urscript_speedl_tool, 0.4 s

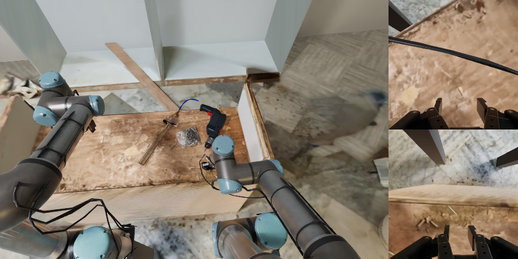R 95 950 392, -1 99 13, -99 0 -12, 35. L -516 853 564, 1 100 -1, -89 1 46, 62. Camera 1027, 0 84 54, 100 0 0

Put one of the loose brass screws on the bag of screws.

speedl(in_tool([-0.002, 0.001, 0.020, -0.01, 0.00, 0.01]), a=5) # right
rq_move(154) # right
speedl(in_tool([0.000, 0.000, 0.000, 0.00, 0.00, 0.00]), a=5) # left
rq_move(74) # left
